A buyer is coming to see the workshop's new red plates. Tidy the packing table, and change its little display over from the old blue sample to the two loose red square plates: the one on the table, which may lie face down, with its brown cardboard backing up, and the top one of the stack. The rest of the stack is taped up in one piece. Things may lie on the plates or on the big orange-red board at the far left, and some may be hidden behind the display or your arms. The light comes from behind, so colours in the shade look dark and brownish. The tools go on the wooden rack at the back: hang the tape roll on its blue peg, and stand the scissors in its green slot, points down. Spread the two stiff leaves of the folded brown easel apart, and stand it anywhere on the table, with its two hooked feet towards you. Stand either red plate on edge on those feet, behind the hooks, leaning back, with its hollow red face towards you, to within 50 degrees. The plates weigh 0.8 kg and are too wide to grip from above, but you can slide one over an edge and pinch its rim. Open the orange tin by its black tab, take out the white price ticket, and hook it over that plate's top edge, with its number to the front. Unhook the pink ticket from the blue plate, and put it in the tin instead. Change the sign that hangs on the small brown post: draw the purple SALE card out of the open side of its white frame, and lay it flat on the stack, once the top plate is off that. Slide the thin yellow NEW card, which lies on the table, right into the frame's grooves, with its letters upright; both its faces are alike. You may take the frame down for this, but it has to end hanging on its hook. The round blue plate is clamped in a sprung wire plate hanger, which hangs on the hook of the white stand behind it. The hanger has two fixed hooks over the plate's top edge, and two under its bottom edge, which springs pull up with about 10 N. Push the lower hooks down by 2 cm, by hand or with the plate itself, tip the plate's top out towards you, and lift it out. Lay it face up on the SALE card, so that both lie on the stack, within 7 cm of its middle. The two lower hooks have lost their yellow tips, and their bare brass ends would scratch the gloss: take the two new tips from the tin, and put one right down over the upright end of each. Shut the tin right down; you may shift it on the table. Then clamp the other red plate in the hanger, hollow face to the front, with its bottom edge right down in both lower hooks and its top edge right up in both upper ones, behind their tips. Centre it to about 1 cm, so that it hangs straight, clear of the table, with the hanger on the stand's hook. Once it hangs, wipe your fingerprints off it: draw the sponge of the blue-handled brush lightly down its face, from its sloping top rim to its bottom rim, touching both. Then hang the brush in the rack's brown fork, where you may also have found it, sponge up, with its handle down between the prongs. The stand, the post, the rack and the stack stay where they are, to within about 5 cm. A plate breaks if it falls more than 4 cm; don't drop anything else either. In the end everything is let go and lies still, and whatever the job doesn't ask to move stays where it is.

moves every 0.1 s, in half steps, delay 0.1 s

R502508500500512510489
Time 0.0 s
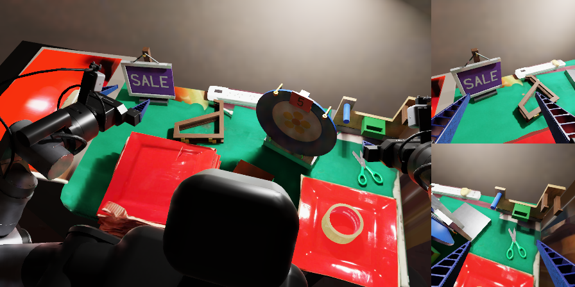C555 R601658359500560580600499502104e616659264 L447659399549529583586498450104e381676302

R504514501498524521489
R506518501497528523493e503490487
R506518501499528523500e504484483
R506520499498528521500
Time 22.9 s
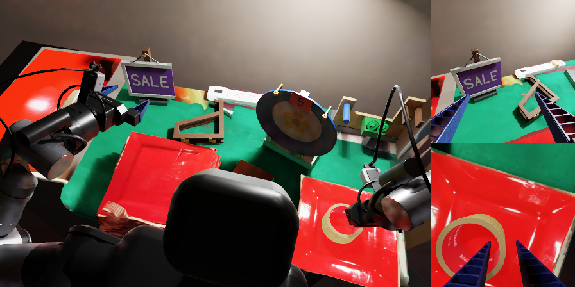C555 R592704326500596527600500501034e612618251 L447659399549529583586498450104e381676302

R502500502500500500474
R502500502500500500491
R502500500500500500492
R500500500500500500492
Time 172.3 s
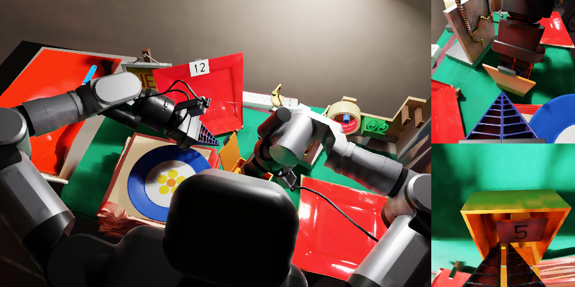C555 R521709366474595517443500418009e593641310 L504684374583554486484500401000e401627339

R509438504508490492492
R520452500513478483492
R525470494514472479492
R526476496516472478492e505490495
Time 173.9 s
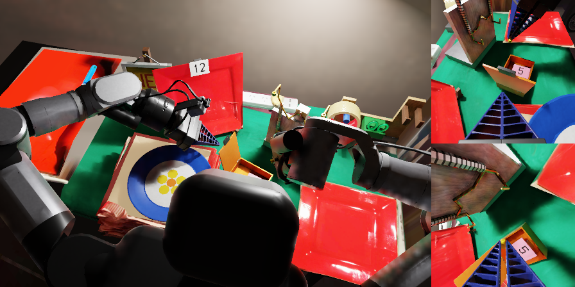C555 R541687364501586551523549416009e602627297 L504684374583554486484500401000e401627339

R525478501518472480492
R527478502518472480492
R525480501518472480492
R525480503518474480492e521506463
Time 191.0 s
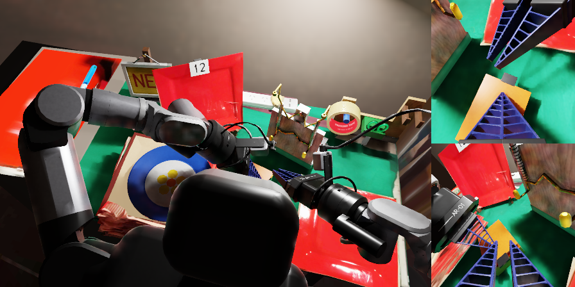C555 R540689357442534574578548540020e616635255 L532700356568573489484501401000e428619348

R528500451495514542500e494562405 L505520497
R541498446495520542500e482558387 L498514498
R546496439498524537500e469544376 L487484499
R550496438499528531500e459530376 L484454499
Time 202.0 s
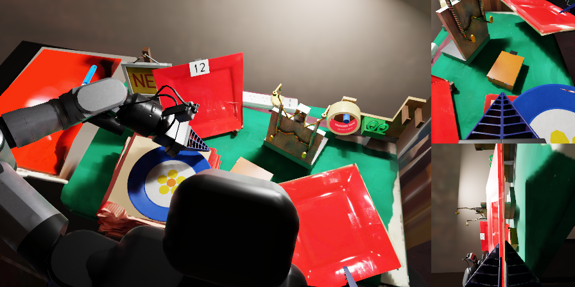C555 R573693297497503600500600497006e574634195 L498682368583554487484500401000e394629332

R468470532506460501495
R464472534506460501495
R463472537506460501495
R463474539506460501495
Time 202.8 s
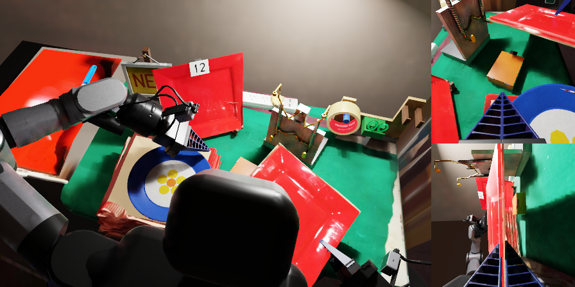C555 R560688311443503582502600498006e603632218 L498682368583554487484500401000e394629332

R469474548505460503495
R476472550505460503495
R480470549503460503495
R489466545499462494495
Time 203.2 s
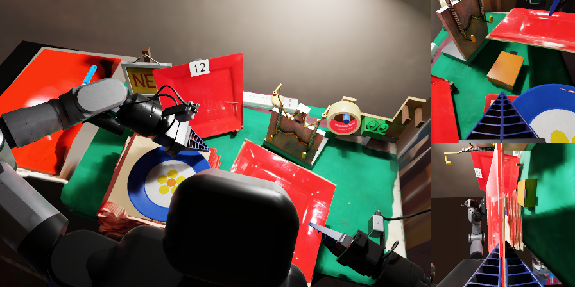C555 R555685321422502563502600499006e613629242 L498682368583554487484500401000e394629332

R497466542497466486495
R507458540501474477495
R508454529500476471495
R516452525501484469495
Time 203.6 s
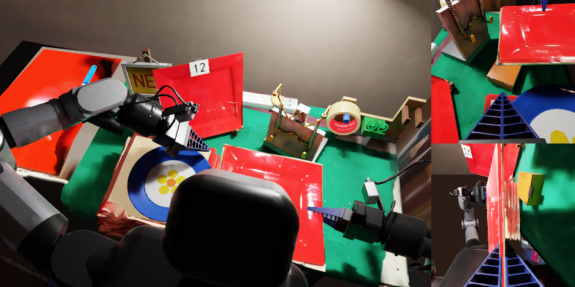C555 R555681328411516542516599495006e614624255 L498682368583554487484500401000e394629332

R515450521503486467495
R512448516503486467495
R509446512503486467495
R505448505503486469495
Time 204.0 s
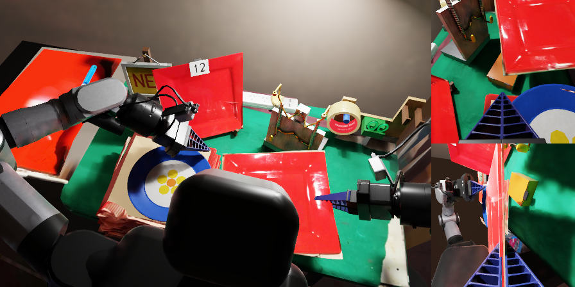C555 R558675330414538533539592495006e614625250 L498682368583554487484500401000e394629332

R503450503505488466495
R496452501505486466495
R490452502505484466495
R486456501505484466495
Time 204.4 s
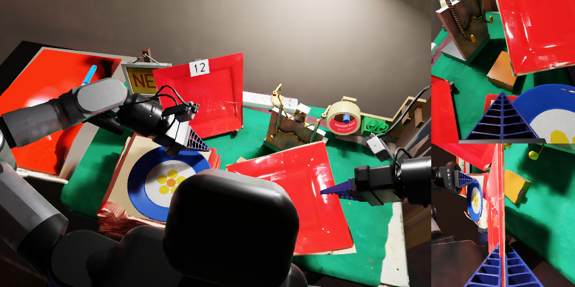C555 R559666330425562524564577501006e613620253 L498682368583554487484500401000e394629332

R484458501507484468495
R478460501508482470495
R474462502507482468495
R472462504509482467495
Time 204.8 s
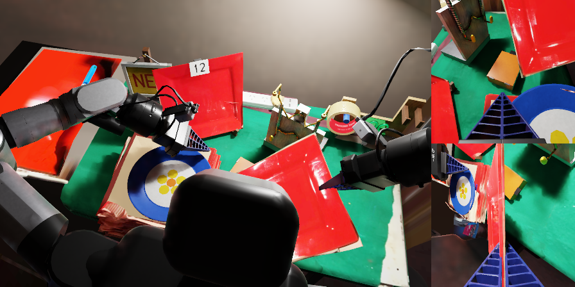C555 R556660330441578517580558512006e608610258 L498682368583554487484500401000e394629332

R468462505510480469495
R466466505510478471495e449434517
R465466508512478471495e442434515
R463466510514478472495
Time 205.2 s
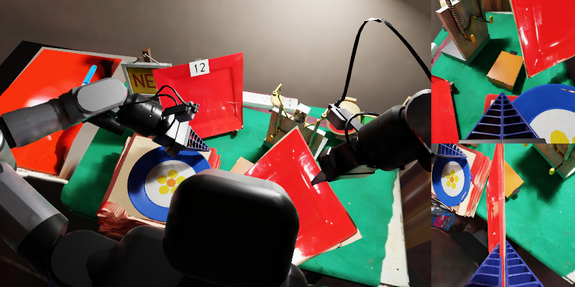C555 R551654330458590514589537528006e599598263 L498682368583554487484500401000e394629332

R460466513514478472495
R461468517514476472495
R461468519517476474495
R464468522517476476495e433458500
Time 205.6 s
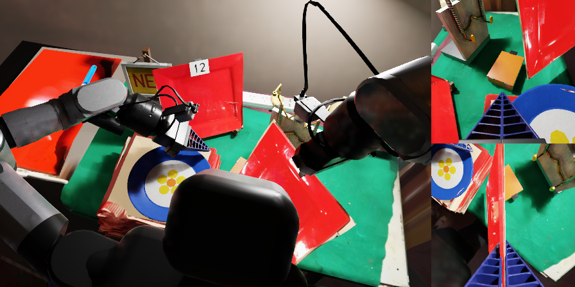C555 R544649332476595517588515545006e587588266 L498682368583554487484500401000e394629332

R462466525519474475495e429460495
R468464530521478475495
R470464533521476475495
R474462538522476477495
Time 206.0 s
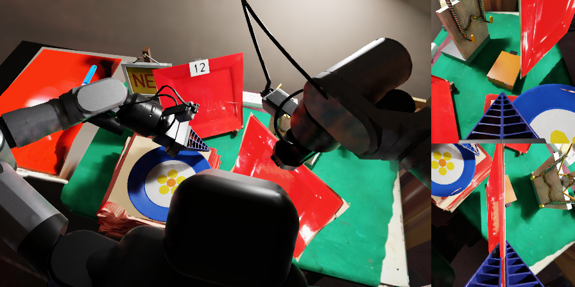C555 R538643337491596526580492560006e575581267 L498682368583554487484500401000e394629332

R476460542524478478495
R486456548526478478495e454484487
R491454551526478478495e458486485
R503448559528482478495
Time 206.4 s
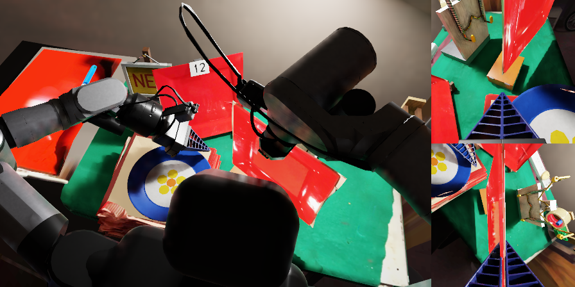C555 R534636345502592539566469569006e566578266 L498682368583554487484500401000e394629332

R510446563530482479495
R514456556525486484495
R514470544516490490495
R514478536511494494495
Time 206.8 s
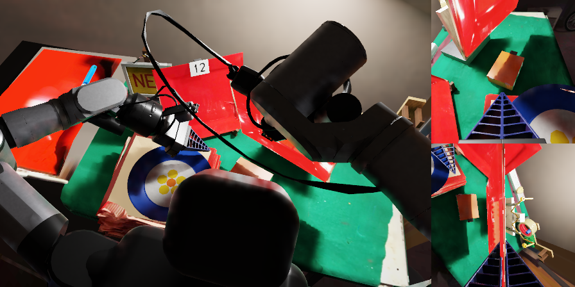C555 R537629355509584554553450569006e562577265 L498682368583554487484500401000e394629332

R511478532511496495495
R505484521507496496495
R506490517
R508494517
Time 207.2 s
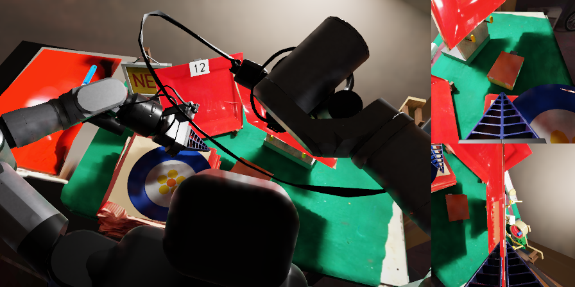C555 R539627360510581558549445568006e562577266 L498682368583554487484500401000e394629332

R508494517503500503495
R506494517
R506494517
R505494515
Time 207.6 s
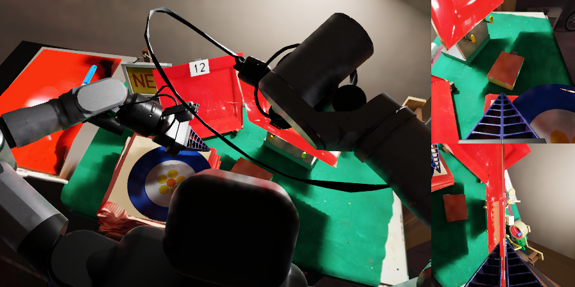C555 R540627362509581557550446568006e563577268 L498682368583554487484500401000e394629332

R505494515500498502495
R505492513
R502492508
R499492504
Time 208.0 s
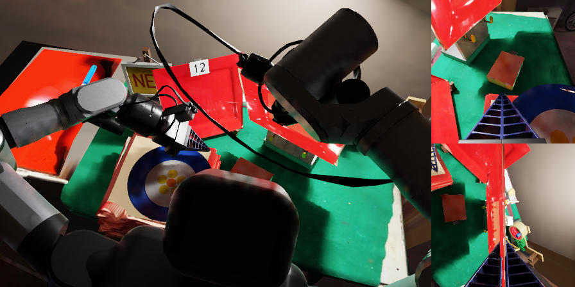C555 R541628364509582557550447569006e563578269 L498682368583554487484500401000e394629332

R497492505
R497492505
R499490504
R499490504
R497492505
R497492505
R497492503
R502496508
R507502513
R507510515500498502495
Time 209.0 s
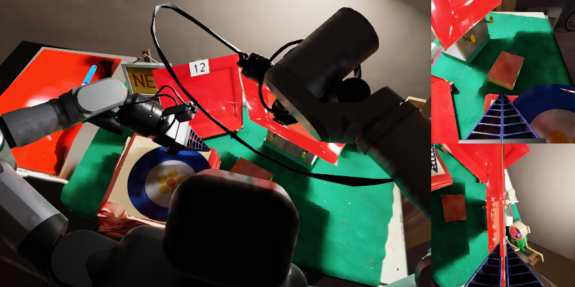C555 R542628364509582556550447569006e564578270 L498682368583554487484500401000e394629332

R506514511
R504516507498498502495
R504516507498498502495
R502522508497498505495
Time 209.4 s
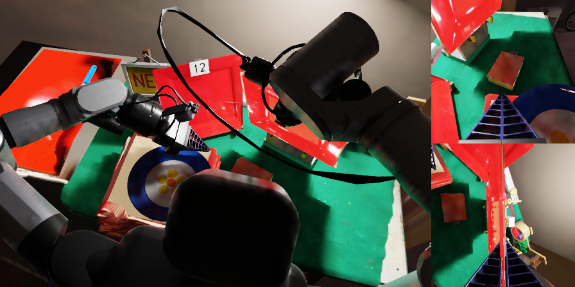C555 R543632365508583555550449570006e565579271 L498682368583554487484500401000e394629332

R502526508497498505495
R504530509497500505495
R506538509497500505495
R508544510495500505495e521512520
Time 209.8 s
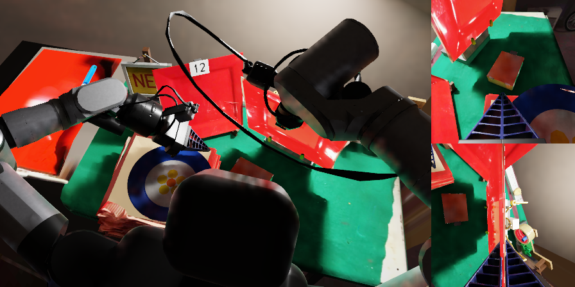C555 R544638367505585553551452572006e567580273 L498682368583554487484500401000e394629332

R508544508495500505495e519512522
R506544509495500505495
R506544507495500503495
R508548507493500504495
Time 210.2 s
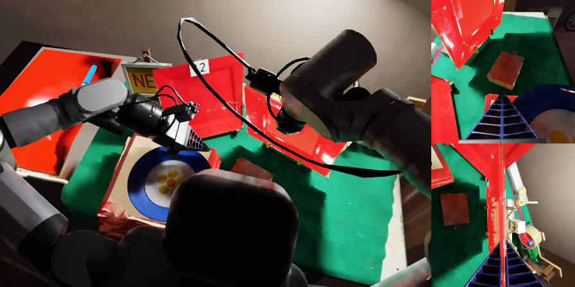C555 R545645369502586551552456573006e570581277 L498682368583554487484500401000e394629332

R508550507493500504495
R510552506493500504495
R509552504493500504495
R511536506491500504495
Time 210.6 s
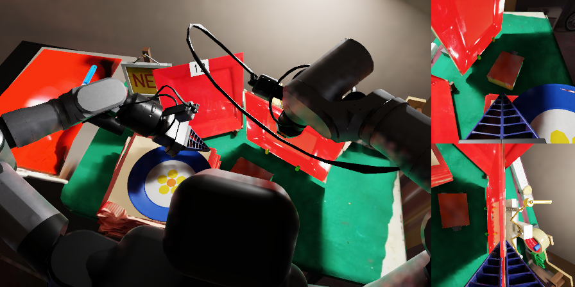C555 R546653371500588548554460574006e571583280 L498682368583554487484500401000e394629332

R512518510489500506495
R515508511489500506495
R515508511489500506495
R513510512489502506495
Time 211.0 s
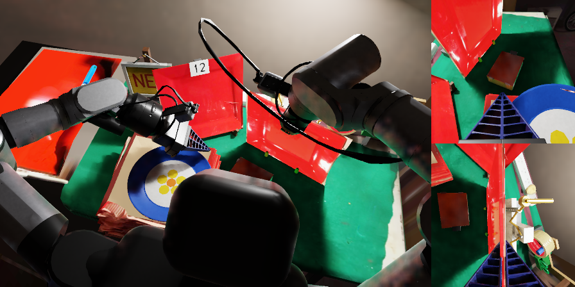C555 R548655374496590543554466577006e572585285 L498682368583554487484500401000e394629332

R513510514489502506495
R515508511487500507495
R515508511487500507495
R510502506493502504495
